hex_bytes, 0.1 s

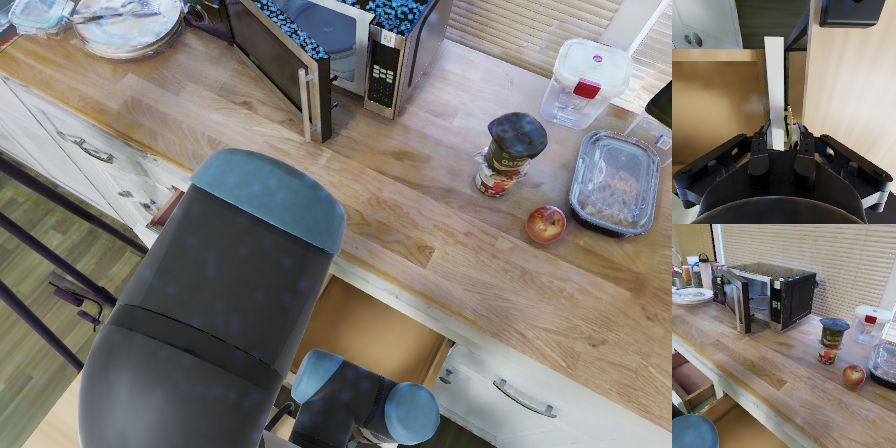R 29 958 78, -26 97 4, -51 -10 -86, 39. Camera 879, 0 89 46, 100 0 0

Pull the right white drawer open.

7FF80D802800800800898
